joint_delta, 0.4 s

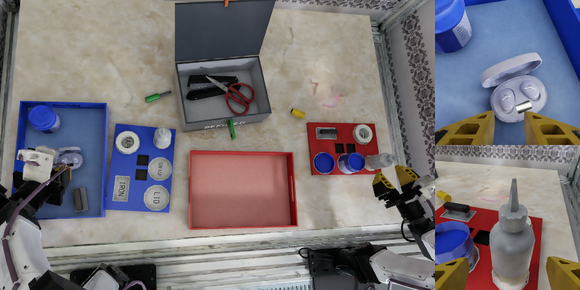R joints -67 89 18 17 -76 -53, 235 -445 80, 95 24 -21, 25 -97 1, 59. L joints 48 85 38 -21 40 52, 275 432 54, 65 -24 -72, -28 -96 7, 21. Camera 153 202 860, 20 -19 -96, -5 -98 19

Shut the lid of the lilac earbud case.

R500500500500500500501 L500491503496506502499
